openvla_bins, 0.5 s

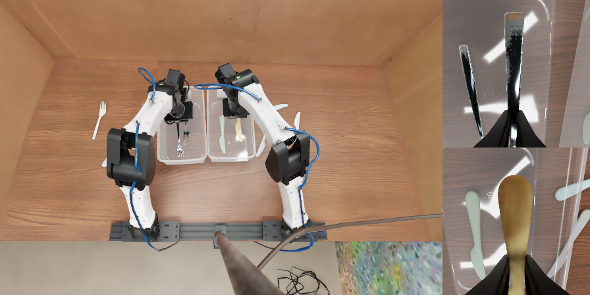R 64 -125 861, 9 19 98, 99 -7 -8, 15. L -142 -115 900, 14 19 97, 99 -8 -13, 7. Camera 899, 4 -32 -95

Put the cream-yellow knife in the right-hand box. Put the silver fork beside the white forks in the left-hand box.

126 139 161 115 136 129 0 129 136 150 129 130 125 0
